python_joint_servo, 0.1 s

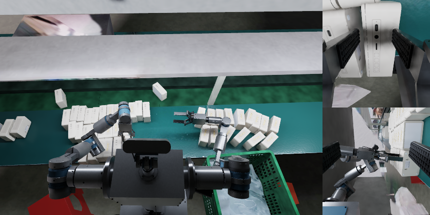R joints 121 -80 -73 -59 89 106 1, 448 -129 241, 7 100 -1, 0 -1 -100, 92. L joints -125 -92 147 -107 -43 130 -78, 335 186 114, -15 7 -99, -1 -100 -7, 48. Camera -185 -38 1352, 54 -1 -84, 1 -100 2
right.servo_j([2.108, -1.402, -1.270, -1.027, 1.546, 1.851, 0.012])
right.gripper.move(0.092)
left.servo_j([-2.176, -1.599, 2.562, -1.865, -0.753, 2.265, -1.360])
left.gripper.move(0.048)

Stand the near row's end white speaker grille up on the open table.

left.servo_j([-2.176, -1.602, 2.565, -1.859, -0.751, 2.266, -1.366])
